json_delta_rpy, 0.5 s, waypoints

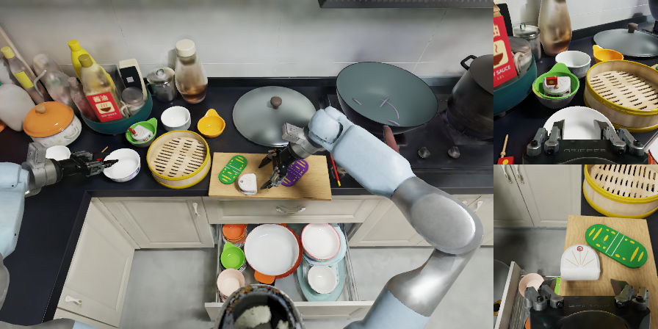R 530 -29 69, -2 56 -83, 100 4 1, 82. L 589 465 101, 65 -53 -54, -62 -78 2, 44. Camera 2 18 891, 58 0 -82, 0 -100 0

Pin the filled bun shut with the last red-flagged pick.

{"right": {"position": {"x": 0.1, "y": -7.1, "z": 1.9}, "rotation": {"roll": 0.8, "pitch": 0.2, "yaw": -0.4}}, "left": {"position": {"x": 9.9, "y": 56.5, "z": -2.9}, "rotation": {"roll": 0.8, "pitch": 0.7, "yaw": 7.4}, "grip": 0.40}}
